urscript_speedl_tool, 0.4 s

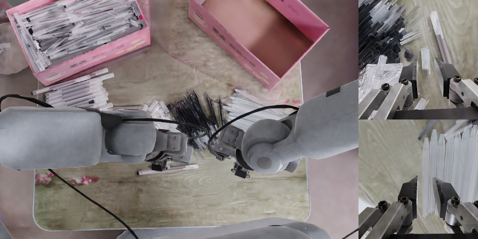R 147 1165 89, -1 100 0, 37 0 93, 21. L -19 1167 101, 21 98 -3, -14 0 -99, 21. Camera 1204, 0 99 16, 100 0 0

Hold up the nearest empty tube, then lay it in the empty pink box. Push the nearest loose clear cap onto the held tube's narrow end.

speedl(in_tool([0.000, -0.008, 0.036, 0.00, 0.00, 0.00]), a=5) # right
rq_move(205) # right
speedl(in_tool([0.002, 0.004, 0.050, 0.00, 0.00, 0.00]), a=5) # left
rq_move(204) # left
